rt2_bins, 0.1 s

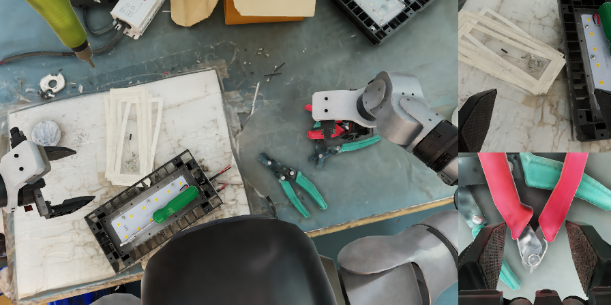R 235 -254 7, 7 10 -99, 96 -27 4, 46. L 229 214 93, 12 -73 -68, -96 -27 11, 82. Camera 93 0 663, 20 -5 -98, -23 -97 0

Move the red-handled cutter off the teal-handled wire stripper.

0 129 128 130 128 127 129 255 128 128 128 128 128 128 0
